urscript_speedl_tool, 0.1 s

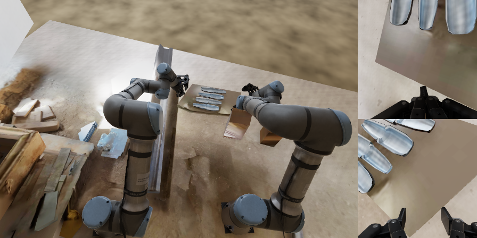R 393 1015 784, -47 87 17, 82 36 44, 60. L 56 1021 922, 40 89 22, -6 27 -96, 0. Camera 1063, 2 82 57, 100 -3 0

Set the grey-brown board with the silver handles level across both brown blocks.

speedl(in_tool([0.021, -0.041, -0.120, 0.00, 0.00, 0.00]), a=5) # right
rq_move(82) # right
speedl(in_tool([0.064, -0.019, -0.108, 0.00, 0.00, 0.00]), a=5) # left
rq_move(254) # left
